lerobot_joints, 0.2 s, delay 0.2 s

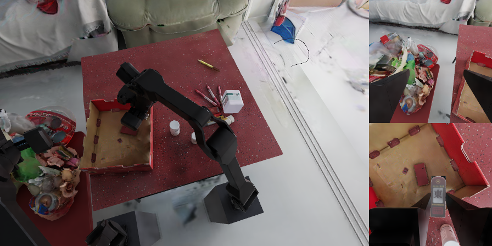R joints 32 121 113 -64 -9 -15, 393 52 135, 19 29 -94, 76 -65 -5, 19. L joints 32 69 76 -48 10 15, 304 384 286, 72 24 -65, 25 -97 -8, 86. Camera -8 -15 802, 42 -12 -90, -28 -96 -1
{"right_j1.pos": 32.5, "right_j2.pos": 121.0, "right_j3.pos": 113.5, "right_j4.pos": -63.8, "right_j5.pos": -8.6, "right_j6.pos": -14.6, "right_grip.pos": 22, "left_j1.pos": 32.3, "left_j2.pos": 69.4, "left_j3.pos": 76.2, "left_j4.pos": -48.4, "left_j5.pos": 10.4, "left_j6.pos": 15.2, "left_grip.pos": 100}

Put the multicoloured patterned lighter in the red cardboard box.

{"right_j1.pos": 43.6, "right_j2.pos": 132.4, "right_j3.pos": 121.8, "right_j4.pos": -51.8, "right_j5.pos": -1.9, "right_j6.pos": 9.2, "right_grip.pos": 8, "left_j1.pos": 32.3, "left_j2.pos": 69.4, "left_j3.pos": 76.2, "left_j4.pos": -48.4, "left_j5.pos": 10.4, "left_j6.pos": 15.2, "left_grip.pos": 100}
